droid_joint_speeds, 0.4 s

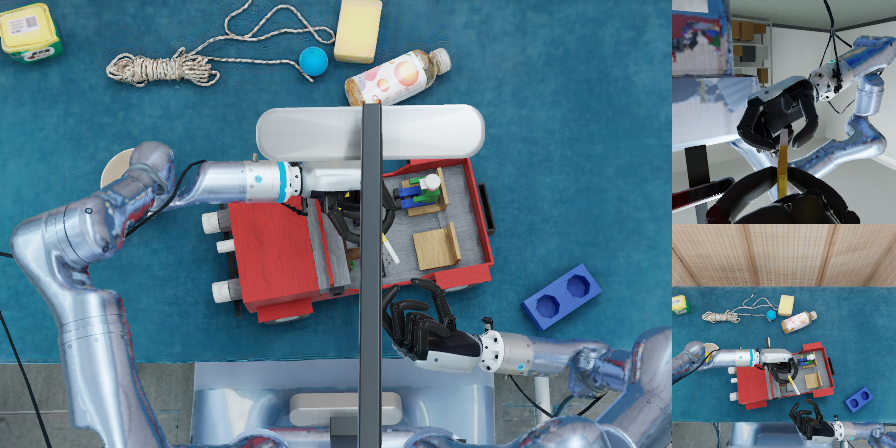R joints 27 -103 4 -55 -152 100 -102, 243 -77 254, 91 41 -3, -40 91 13, 18, tips -29 100 107, -50 114 132, -53 87 95, -55 85 65, -70 83 53. L joints -79 -83 10 -62 115 64 -93, 306 -41 239, -87 -49 -7, 49 -87 0, 5, tips 17 103 107, 42 105 132, 38 76 82, 48 75 63, 62 70 51. Camera 49 14 1346, 25 0 -97, 0 -100 0

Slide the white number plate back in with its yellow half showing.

[-0.26, 0.30, -0.12, -0.21, 0.17, 0.14, 0.35, 0.75, 0.000, 0.000, 0.000, 0.000, 0.000, 0.000, 0.000, 0.000, 0.000, 0.000, 0.000, 0.000, 0.000, 0.000, 0.000, -0.11, 0.18, -0.24, -0.56, -0.29, -0.54, 0.85, 1.00, 0.000, 0.000, 0.000, 0.000, 0.000, 0.000, 0.000, 0.000, 0.000, 0.000, 0.000, 0.000, 0.000, 0.000, 0.000]
